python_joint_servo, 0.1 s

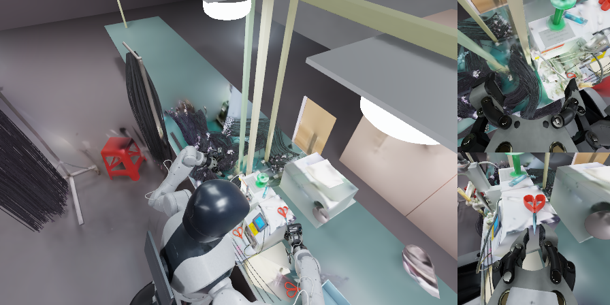R joints 20 -44 -43 -94 -10 -20 -22, 492 -52 292, 35 90 -26, 93 -36 2, 20. L joints 102 -53 -143 -121 12 -32 -79, 358 437 364, 74 -32 -59, -40 -91 -1, 121. Camera -77 -366 1523, 34 58 -74, 86 -50 0
right.servo_j([0.341, -0.776, -0.758, -1.632, -0.183, -0.350, -0.389])
right.gripper.move(0.020)
left.servo_j([1.780, -0.923, -2.503, -2.107, 0.205, -0.563, -1.383])
left.gripper.move(0.121)

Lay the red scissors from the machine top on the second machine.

right.servo_j([0.297, -0.768, -0.735, -1.608, -0.199, -0.370, -0.415])
